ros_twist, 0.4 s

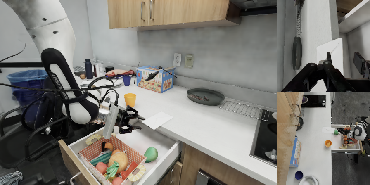R 573 59 231, 79 -48 -39, -42 4 -91, 45. Camera 175 -341 616, 65 67 -37, 72 -70 0

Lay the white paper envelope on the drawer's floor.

twist: {linear: {x: 0.000, y: 0.000, z: 0.001}, angular: {x: 0.00, y: 0.00, z: 0.00}}
gripper: {position: 0.045}
